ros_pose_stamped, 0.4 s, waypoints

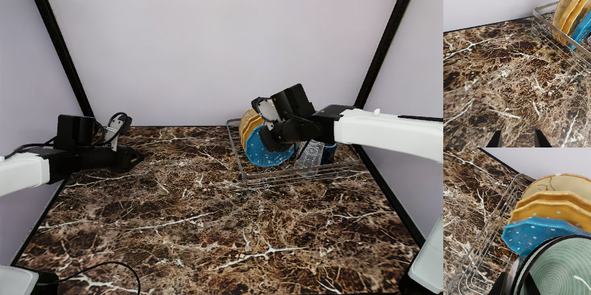R 405 -119 214, 71 27 -65, 51 -83 22, 17. L 348 256 185, 64 -53 -55, -52 -83 19, 31. Camera -179 20 667, 76 -1 -65, -1 -100 0
right_pose: {position: {x: 0.4048, y: -0.1193, z: 0.2141}, orientation: {x: -0.859, y: -0.291, z: -0.420, w: 0.017}}
right_gripper: {position: 0.0168}
left_pose: {position: {x: 0.3480, y: 0.2555, z: 0.1852}, orientation: {x: 0.858, y: -0.200, z: 0.425, w: 0.210}}
left_gripper: {position: 0.0311}

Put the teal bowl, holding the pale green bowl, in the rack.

right_pose: {position: {x: 0.4208, y: -0.1303, z: 0.2021}, orientation: {x: -0.863, y: -0.273, z: -0.425, w: -0.001}}
right_gripper: {position: 0.0000}
left_pose: {position: {x: 0.3480, y: 0.2555, z: 0.1852}, orientation: {x: 0.858, y: -0.200, z: 0.424, w: 0.209}}
left_gripper: {position: 0.0322}
